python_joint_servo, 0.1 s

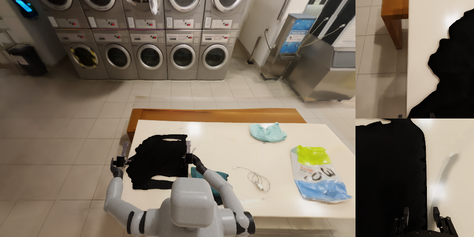R joints 43 6 -58 -59 86 32 -57, 559 -41 33, 50 -2 -87, -5 -100 0, 45. L joints -31 44 28 -50 -38 43 -12, 536 508 22, 50 6 -86, 2 -100 -6, 51. Camera -88 53 1289, 67 0 -74, 0 -100 0
right.servo_j([0.752, 0.113, -1.017, -1.027, 1.507, 0.559, -1.000])
right.gripper.move(0.045)
left.servo_j([-0.536, 0.769, 0.481, -0.880, -0.668, 0.757, -0.214])
left.gripper.move(0.051)

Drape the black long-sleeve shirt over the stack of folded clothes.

right.gripper.move(0.046)
left.servo_j([-0.543, 0.767, 0.484, -0.879, -0.666, 0.770, -0.212])
